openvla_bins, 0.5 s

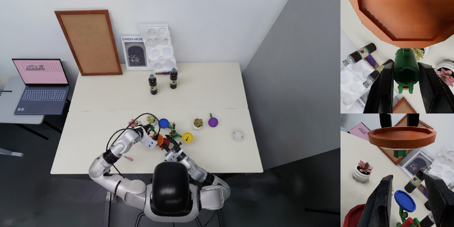R -29 129 883, -69 -69 21, 63 -72 -31, 35. L -102 75 883, 36 -11 93, -62 71 33, 25. Camera 1030, 1 -44 -90

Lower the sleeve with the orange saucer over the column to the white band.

128 128 128 128 128 128 111 128 129 129 127 128 128 0
